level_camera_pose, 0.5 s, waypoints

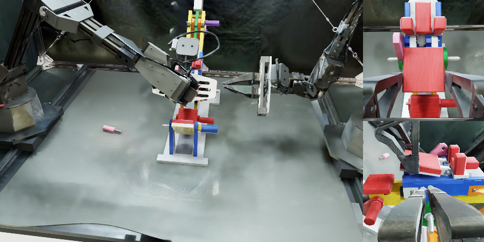R 120 432 807, -99 0 12, 8 -71 70, 0. L 17 445 809, 11 45 88, 99 1 -13, 57. Camera 587, 0 56 83, 100 0 0
R530608452401500512508429570000 L504611452511545588599501487057

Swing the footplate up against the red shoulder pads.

R525608452401501513508429570000 L504608451510568573599500487017
